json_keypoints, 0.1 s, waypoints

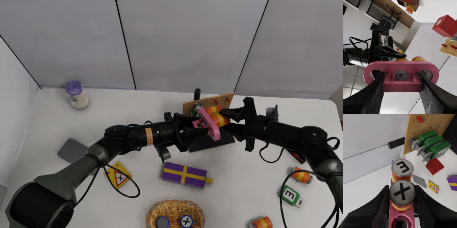R 425 -122 257, 45 79 -42, -46 -19 -87, 38. L 398 -49 256, 28 -95 -15, 81 31 -49, 48. Camera 76 8 942, 46 3 -89, 5 -100 -1
{"right": {"points": [370.8, -216.4, 307.4, 438.6, -116.4, 282.2, 412.1, -127.7, 232.3]}, "left": {"points": [364.6, 64.5, 273.5, 425.3, -38.9, 239.3, 370.3, -60.0, 272.6]}}

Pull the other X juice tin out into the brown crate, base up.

{"right": {"points": [370.5, -234.4, 307.5, 429.7, -137.6, 267.0, 420.5, -141.3, 249.7]}, "left": {"points": [364.4, 64.0, 274.6, 407.6, -46.1, 250.8, 388.6, -53.5, 262.4]}}
